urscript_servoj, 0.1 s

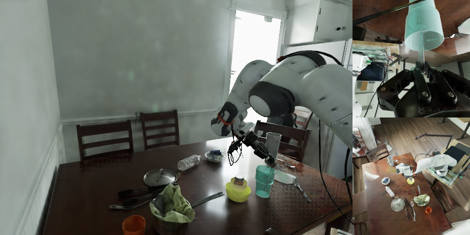R joints 6 47 -49 -95 -3 93 132, 346 -387 192, -78 -9 -62, 11 -99 0, 17. Camera 184 570 580, 60 -77 -22, -79 -62 3
servoj([0.1100, 0.8129, -0.8531, -1.6667, -0.0507, 1.6183, 2.3056])
rq_move(205)

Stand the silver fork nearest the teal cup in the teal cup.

servoj([0.0996, 0.8168, -0.8493, -1.6737, -0.0272, 1.6346, 2.3097])
rq_move(145)
